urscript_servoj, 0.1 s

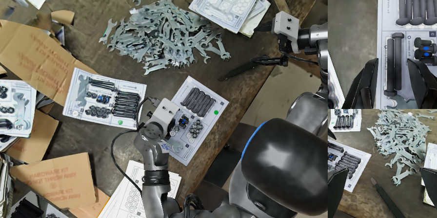R joints 13 -36 -69 -48 16 76 84, 163 -271 213, 74 35 -57, 39 -92 -6, 82. L joints -51 33 -49 0 -6 44 -52, 262 -17 40, 0 -59 -80, -100 1 0, 34. Camera 184 118 968, 11 -16 -98, -83 -56 0
servoj([0.2242, -0.6295, -1.2061, -0.8429, 0.2714, 1.3247, 1.4599]) # right
rq_move(0) # right
servoj([-0.8927, 0.5738, -0.8465, 0.0029, -0.1041, 0.7616, -0.9095]) # left
rq_move(149) # left

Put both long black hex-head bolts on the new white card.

servoj([-0.8624, 0.5508, -0.8668, 0.0829, -0.0877, 0.6819, -0.8888]) # left
rq_move(153) # left
